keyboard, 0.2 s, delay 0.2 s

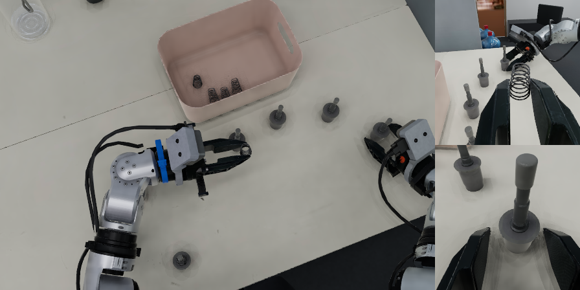R 298 937 326, -48 48 73, 84 2 54, 49. L 37 798 251, 98 6 21, 21 -1 -98, 17. Camera 954, 0 95 31, 100 0 0

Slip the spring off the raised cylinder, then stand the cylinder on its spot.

R> d1 r17 s13 i1 q2 z4 L> x15
